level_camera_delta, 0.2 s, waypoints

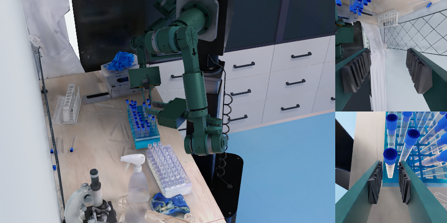R -97 1261 1733, 13 78 -62, -97 -1 -23, 23. L -66 1105 1476, -84 17 51, -52 -1 -85, 48. Base. Head 12 65. Camera 1352, 0 61 80, 100 0 0

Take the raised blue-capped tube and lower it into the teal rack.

R500497503500500500507 L500500500500500500500 B500500500 E500500
